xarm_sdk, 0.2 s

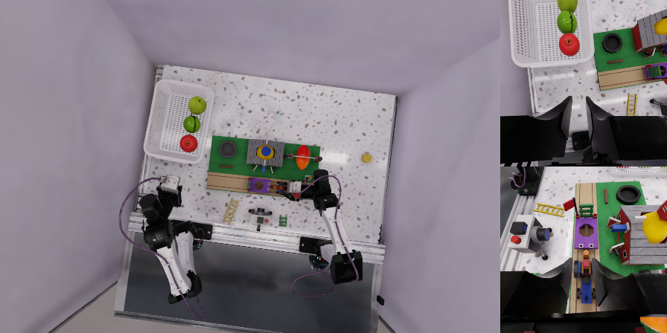R 242 -84 116, -5 93 -37, 100 4 -4, 32. L 205 338 238, 75 -9 -65, -12 -99 0, 26. Camera 274 52 1429, 4 1 -100, 13 -99 -1
right.set_servo_cartesian([241.6, -84.3, 116.1, -174.3, -68.0, 87.0])
right.set_gripper_position(317)
left.set_servo_cartesian([205.1, 337.9, 237.9, -179.6, -49.3, -7.3])
left.set_gripper_position(250)

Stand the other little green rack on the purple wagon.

right.set_servo_cartesian([246.9, -83.6, 129.1, -180.0, -68.7, 91.7])
right.set_gripper_position(312)
left.set_servo_cartesian([204.9, 338.0, 237.7, -179.5, -49.2, -7.3])
left.set_gripper_position(249)
